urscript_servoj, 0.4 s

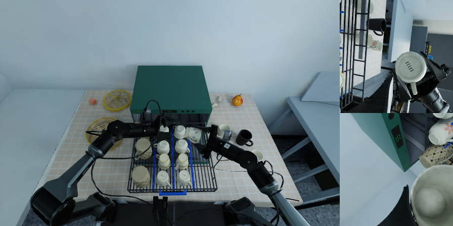R joints 23 53 -46 52 30 69, 247 -107 315, 63 69 -36, -63 18 -76, 65. L joints -29 73 -67 -67 47 -16, 250 1 360, 27 -91 -31, 10 -30 95, 89. Camera -97 12 897, 62 0 -78, 2 -100 2
servoj([0.4092, 0.9241, -0.8063, 0.9036, 0.5244, 1.2114]) # right
rq_move(90) # right
servoj([-0.5001, 1.2707, -1.1737, -1.1707, 0.8251, -0.2730]) # left
rq_move(27) # left

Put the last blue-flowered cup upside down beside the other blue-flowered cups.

servoj([0.4792, 0.9733, -0.8392, 1.0430, 0.4349, 1.3467]) # right
rq_move(118) # right
servoj([-0.5014, 1.2707, -1.1737, -1.1735, 0.8251, -0.2730]) # left
rq_move(24) # left
